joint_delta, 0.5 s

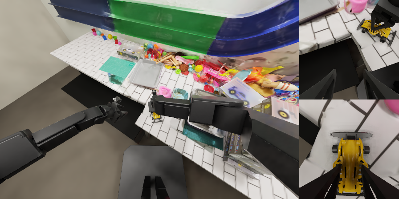R joints -42 10 89 -78 -73 -61 50, 493 -9 37, 14 1 -99, 16 -99 1, 37. L joints 10 -51 -50 100 40 -8 -24, 453 190 111, 46 -54 -70, -75 -66 1, 47. Torso joints 20. Base. Camera 222 28 645, 50 1 -87, 1 -100 0

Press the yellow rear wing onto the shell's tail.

R423638548369500610560501 L500500500500500500500501 B500500501
